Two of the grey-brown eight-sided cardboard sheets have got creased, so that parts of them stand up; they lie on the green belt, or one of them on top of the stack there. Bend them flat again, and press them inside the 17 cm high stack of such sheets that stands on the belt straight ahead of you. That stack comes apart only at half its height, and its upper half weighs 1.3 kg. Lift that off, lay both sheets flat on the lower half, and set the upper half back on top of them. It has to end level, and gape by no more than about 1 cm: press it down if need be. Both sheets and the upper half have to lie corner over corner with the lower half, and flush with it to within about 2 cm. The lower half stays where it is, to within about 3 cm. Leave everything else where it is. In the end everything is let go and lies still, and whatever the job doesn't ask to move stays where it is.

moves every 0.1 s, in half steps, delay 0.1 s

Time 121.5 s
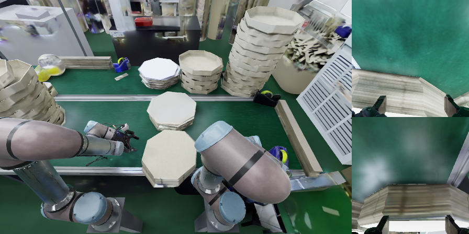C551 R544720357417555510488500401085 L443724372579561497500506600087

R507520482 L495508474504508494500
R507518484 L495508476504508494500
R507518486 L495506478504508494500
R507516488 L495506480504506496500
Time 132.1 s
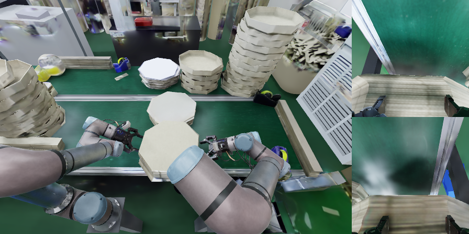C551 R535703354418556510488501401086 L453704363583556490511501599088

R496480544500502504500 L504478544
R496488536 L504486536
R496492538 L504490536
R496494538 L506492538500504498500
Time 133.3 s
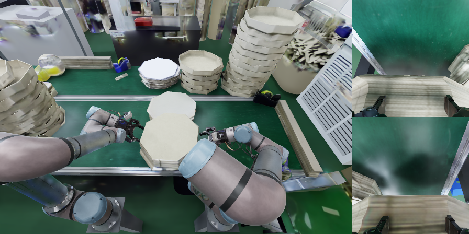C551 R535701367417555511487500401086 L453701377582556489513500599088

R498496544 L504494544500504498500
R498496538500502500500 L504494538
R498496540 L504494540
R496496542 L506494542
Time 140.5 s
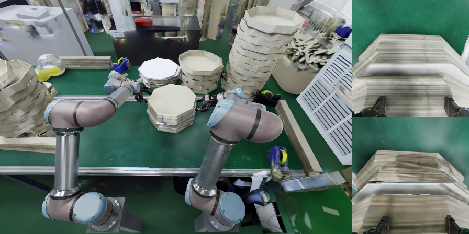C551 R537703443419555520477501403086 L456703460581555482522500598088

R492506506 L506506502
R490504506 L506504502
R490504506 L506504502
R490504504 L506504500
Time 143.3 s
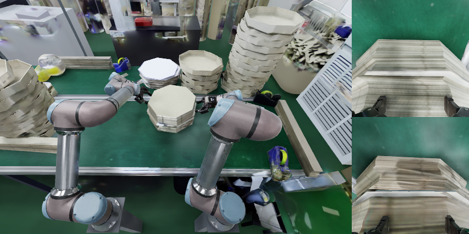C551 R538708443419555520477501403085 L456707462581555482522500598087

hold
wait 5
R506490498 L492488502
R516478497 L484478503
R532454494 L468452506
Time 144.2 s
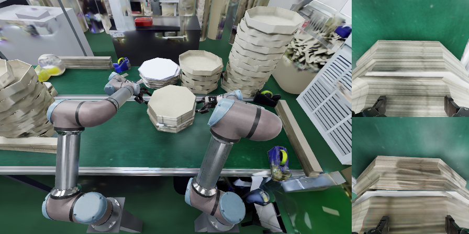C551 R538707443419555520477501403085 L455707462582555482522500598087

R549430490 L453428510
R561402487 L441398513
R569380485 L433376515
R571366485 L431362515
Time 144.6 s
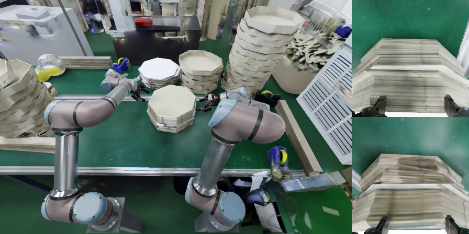C551 R543700442419555520477501403085 L450700463582555482522500598087

R571358485 L431354513
R565368485 L437362511
R557378487 L443372509
R543406490 L458400506
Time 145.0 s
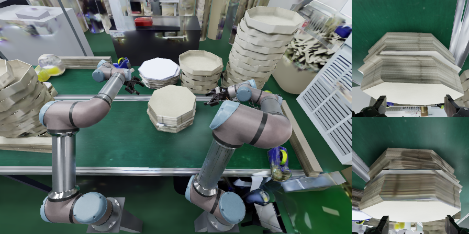C551 R551684440419555520477501403085 L442684465582555482522500598087

R532430492 L468426504
R520456495 L480456501
R512474497 L488476501
R508486498 L494488500
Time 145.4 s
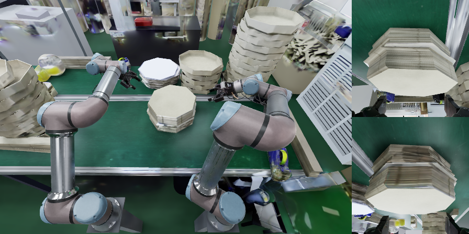C551 R555674439419555520477501403085 L438674466582555482522500598087

R504492500 L498494500
R502496500
hold
hold
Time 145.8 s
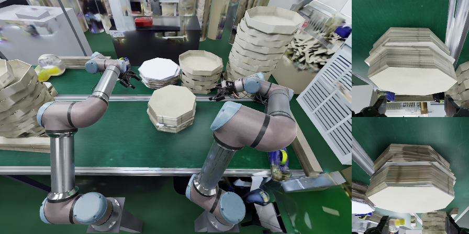C551 R556673439419555520477501403085 L438673466582555482522500598087

hold
hold
hold
hold
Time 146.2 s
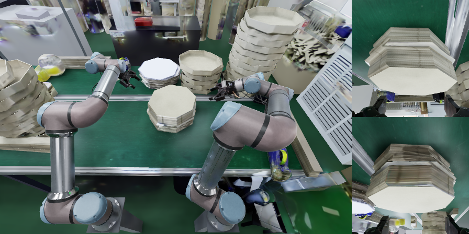C551 R556673439419556520477501403085 L438673466582555482522500598087

hold
hold
hold
hold
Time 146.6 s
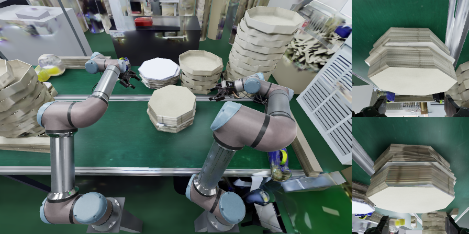C551 R556673439419556520477501403085 L438673466582555482522500598087

hold
hold
hold
hold
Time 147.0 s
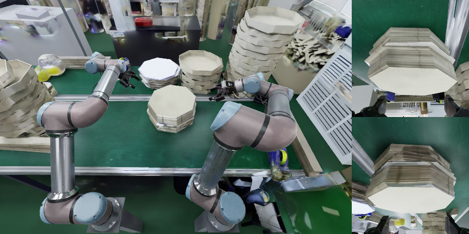C551 R556673439419556520477501403085 L438673466582555482522500598087

done
